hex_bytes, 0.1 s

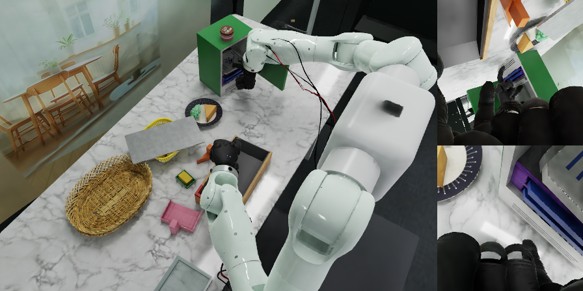R 48 998 1030, -67 45 59, -31 -89 34, 91, tips -40 -84 201, -26 -202 194, -9 -130 105, 7 -131 92, 23 -123 99. L 35 957 625, 11 90 42, -12 -41 91, 58, tips -43 109 208, -43 184 193, -21 130 100, -12 126 86, 11 123 92. Camera 1079, 0 82 57, 100 0 0

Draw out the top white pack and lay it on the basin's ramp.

7FC7EE8168008008000518008008008008008008008008008008008008008008008008008008008008005FA800800800800800800800800800800800800800800800
